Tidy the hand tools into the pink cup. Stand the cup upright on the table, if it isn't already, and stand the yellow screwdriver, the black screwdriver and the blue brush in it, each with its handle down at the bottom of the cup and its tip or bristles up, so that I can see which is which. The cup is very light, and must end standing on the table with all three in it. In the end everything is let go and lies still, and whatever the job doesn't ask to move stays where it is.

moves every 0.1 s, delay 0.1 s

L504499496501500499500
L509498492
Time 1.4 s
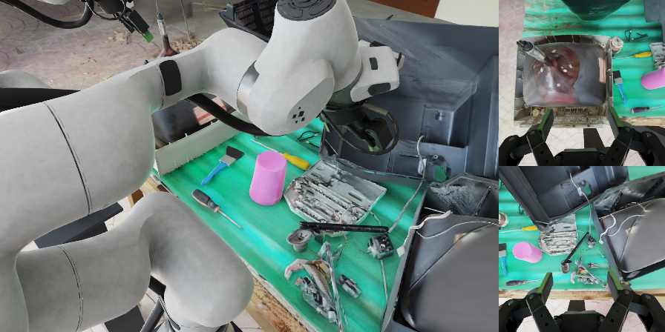C542 R553610387538586535569498428085e433573293 L426616515536587532568499427085e329572400

L520496482504500497500
L531494473506500494500
L529494474505499494500
L531493470505499492500
L532492468506499491500
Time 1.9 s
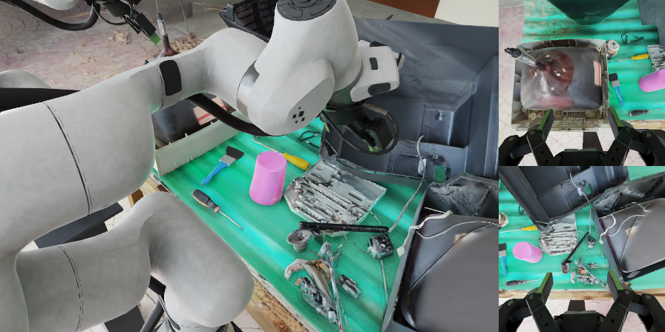C542 R553610387538586535569498428085e433573293 L433615510537585536567502426085e328574399

L537492465507499490500
L528494471505499492500
L528494471505499492500
L530493470505499491500
L536492466506499491500
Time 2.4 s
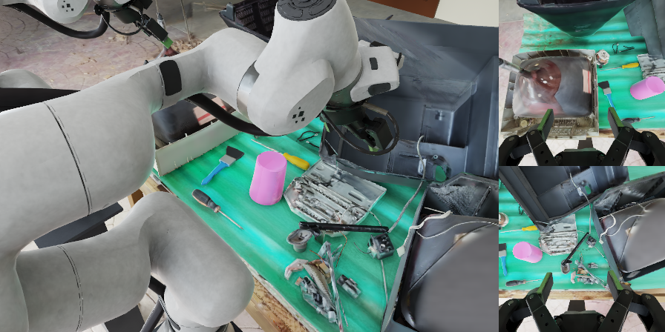C542 R553610387538586535569498428085e433573293 L444612500543580542567503426085e325578397

L528495472505500492500
L528494471505500492500
L530494470505499491500
L535493466506499491500
L527495472504499493500
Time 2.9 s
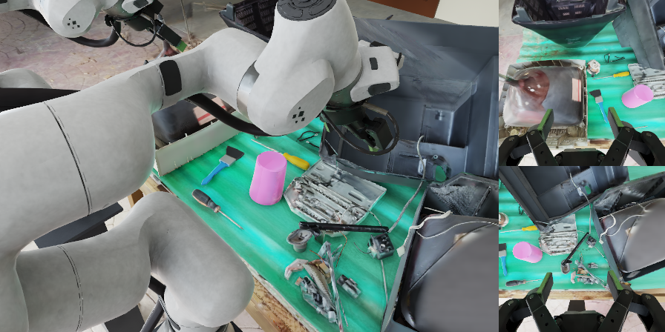C542 R553610387538586535569498428085e433573293 L457609489549572549568504426085e325579396

L528495472504499493500
L531494471504500492500
L537493466505500491500
L530495472503500493500
L532500471502500493500
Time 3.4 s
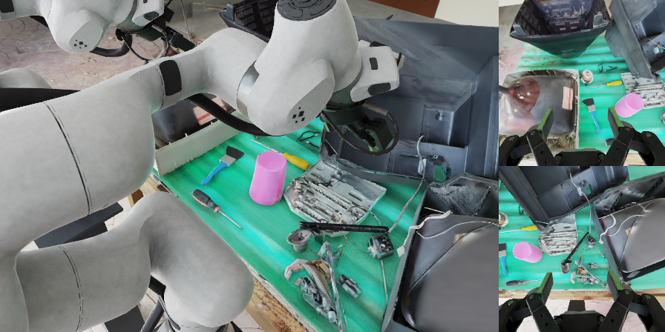C542 R553610387538586535569498428085e433573293 L465608481552565554568506427085e326580394

L534504470502500493500
L535506470502500493500
L535515471502500494500
L533523474502499494500
L531527478502499494500e527495485
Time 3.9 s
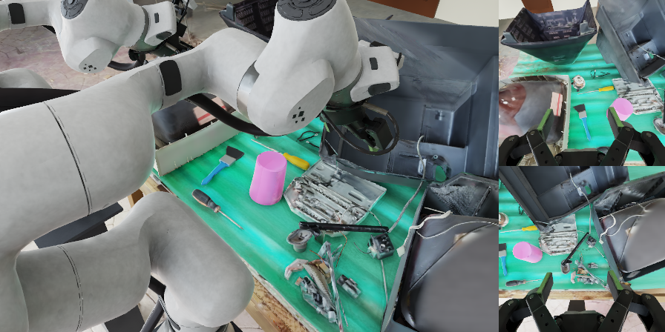C542 R553610387538586535569498428085e433573293 L475611470557559557568506427085e330579392

L528533481501499495500
L525536483501499495500
L523539484501499495500
L517530488500499496500
L517531488500499496500
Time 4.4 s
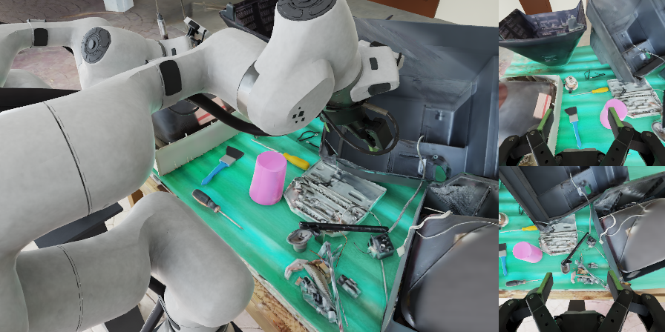C542 R553610387538586535569498428085e433573293 L485623463559555560568507427085e339578387

L518532487500499496500
L521537484500499495500
L517529488500499496500
L519529487500499496500
L521530484500499495500
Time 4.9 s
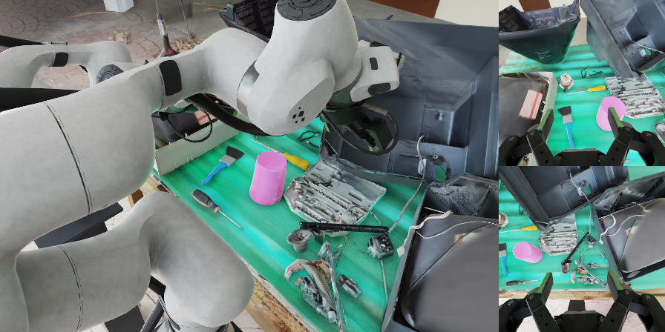C542 R553610387538586535569498428085e433573293 L489636459559552561568508427085e348579382

L524536481500500495500
L520528485499500496500
L520528486499499496500
L521530485499499495500
L523535481500499495500
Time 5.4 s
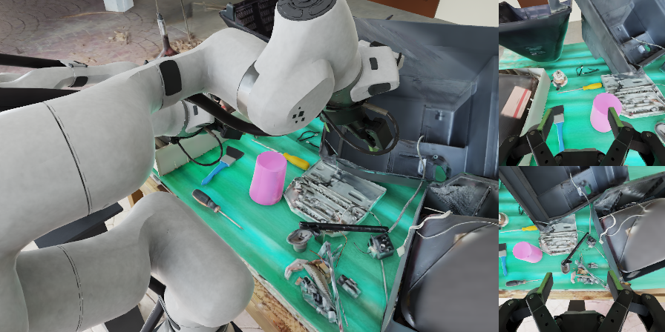C542 R553610387538586535569498428085e433573293 L495648454560550562568508427085e357583376

L519527486501499495500
L520526487502499495500
L522527487503499494500
L523530485503499494500
L520524489503499494500
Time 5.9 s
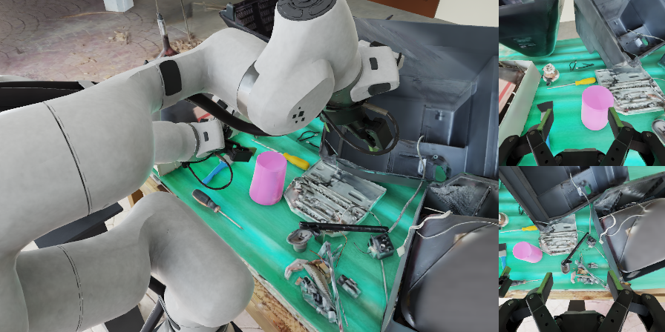C542 R553610387538586535569498428085e433573293 L501661448561549562568507427085e365590371

L519520491503499494500
L517516492502500494500
L516515492502500494500
L514513493501500495500
L513511495501500495500
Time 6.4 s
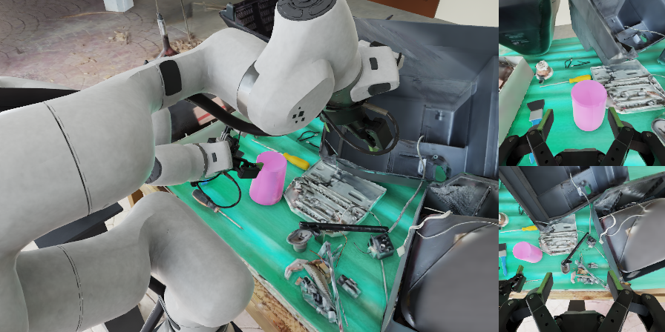C542 R553610387538586535569498428085e433573293 L505670444562546564569508428085e370599367

L512509496501500495500e505526492
L511508496501500495500
L510508496501500496500
L510507496502500497500
L510507496502500497500
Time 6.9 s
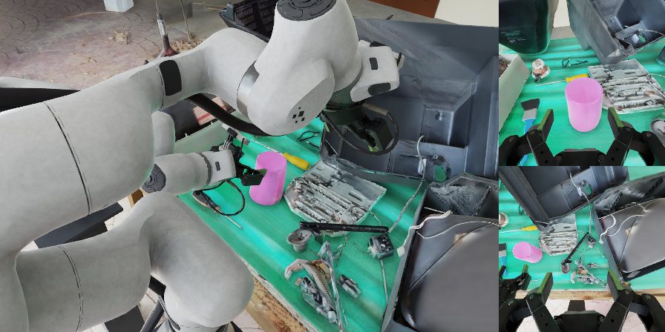C542 R553610387538586535569498428085e433573293 L507674442563545564569507428085e371604366

L508505498501500497500
L506504499500499497500
L505502500500499497500
L504501500500499497500
L504501500500499497500
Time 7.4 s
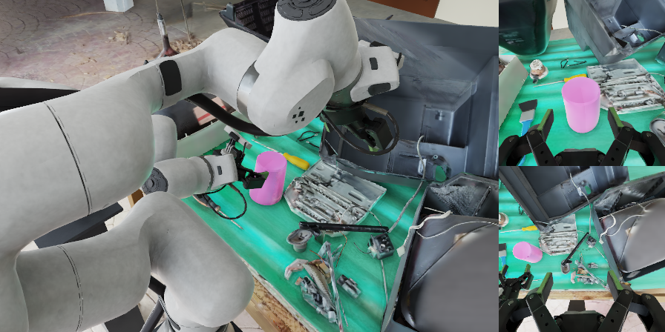C542 R553610387538586535569498428085e433573293 L509675442563544564568507427085e372607365

L504501500500499497500
L503502500
L502501500
hold
hold
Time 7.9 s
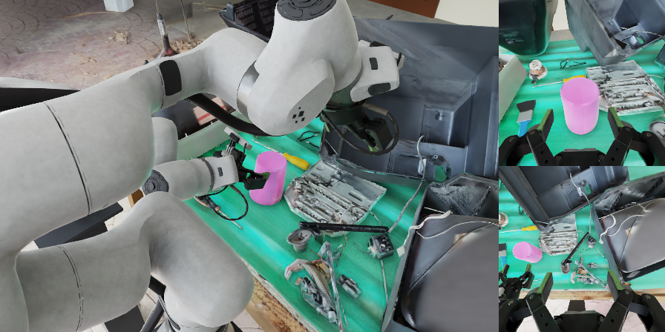C542 R553610387538586535569498428085e433573293 L510675442564542565569506428085e372609364

hold
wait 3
L502503503
L505506506
L511512514498500501500
L518516519
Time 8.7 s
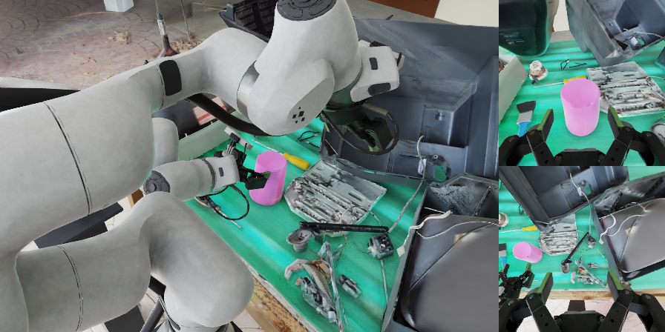C542 R553610387538586535569498428085e433573293 L510676443563542565570506429085e375610364

L521517520
L521515518
L519512513
L516508508
L514505505500503501500
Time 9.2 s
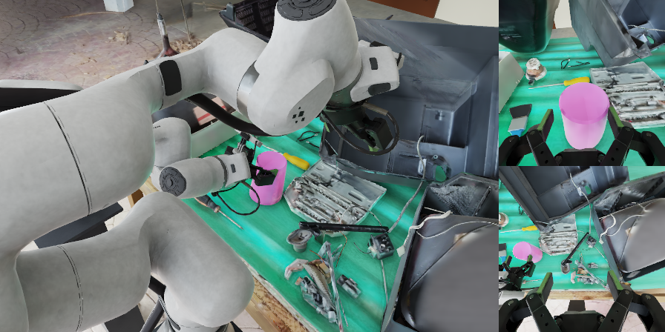C542 R553610387538586535569498428085e433573293 L516682451562543565571504430085e386611366

L513502504501503502500
L512501504501504502500
L512500505501504502500
L510500504501504502500
L508500503501504502500
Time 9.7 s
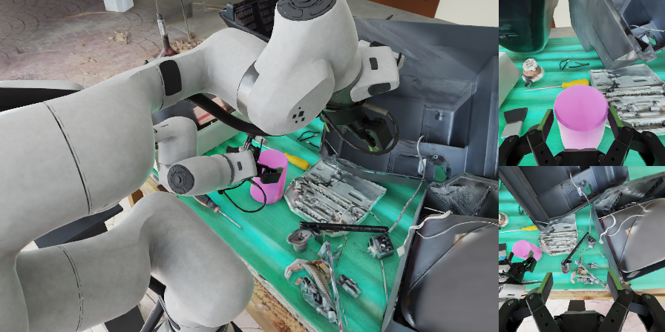C542 R553610387538586535569498428085e433573293 L519683454562544565571503430085e391611367

L506500500501504502500
L504500498501504502500
L503501496501504502500
L502501496501504502500
L502500496501503502481
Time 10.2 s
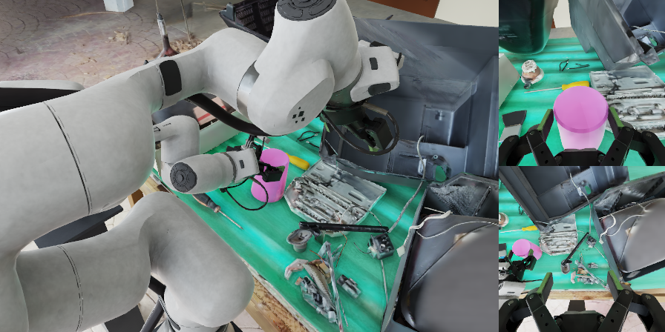C542 R553610387538586535569498428085e433573293 L521683454562543565571503430085e394611367

L502500498501503502481
L501500499501502502483
L500500499500501501483
L499500499499500501483
hold
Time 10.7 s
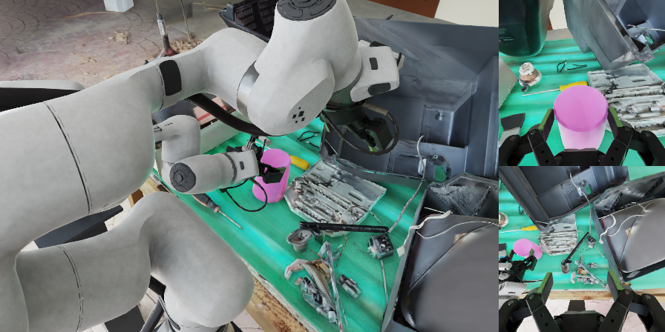C542 R553610387538586535569498428085e433573293 L521683454564543564569505428083e394611367

hold
hold
hold
hold
hold
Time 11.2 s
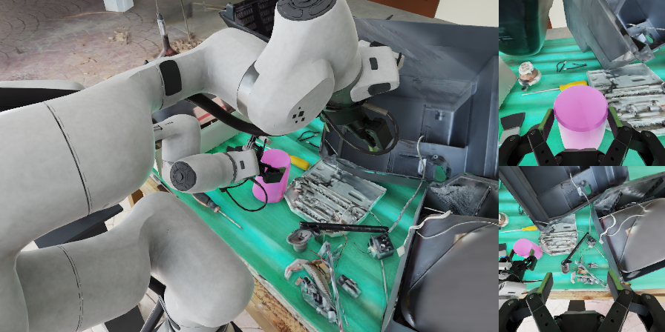C542 R553610387538586535569498428085e433573293 L521683454563544563569505428083e394610368

hold
L498500501
L498498502
L497495502498499501490
L494491503494498502490
L492487503489497504490
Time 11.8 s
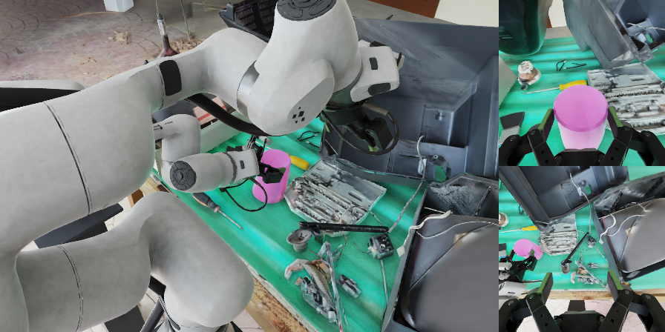C542 R553610387538586535569498428085e433573293 L521682453563545563569504428083e395605369

L488484504483496506490
L485483505477494508490
L482485505473493511490
L481487503471492512490
L480489500470492513490
